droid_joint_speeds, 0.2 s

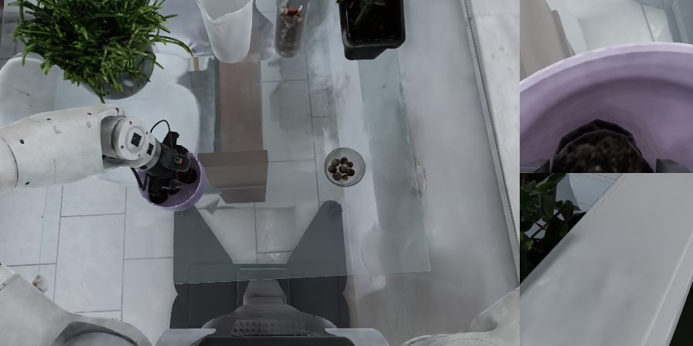R joints -13 -28 61 -45 10 37 80, 563 -500 409, 72 41 -56, 50 -87 1, 79. L joints 149 48 -107 -105 -46 0 -32, 338 205 53, -8 -30 -95, -97 26 0, 44. Camera 157 12 855, 22 0 -97, 0 -100 0

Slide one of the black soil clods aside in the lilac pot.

[0.00, 0.00, 0.00, 0.00, 0.00, 0.00, 0.00, 0.00, -0.14, -0.06, 0.05, -0.09, 0.02, 0.00, -0.07, 0.65]
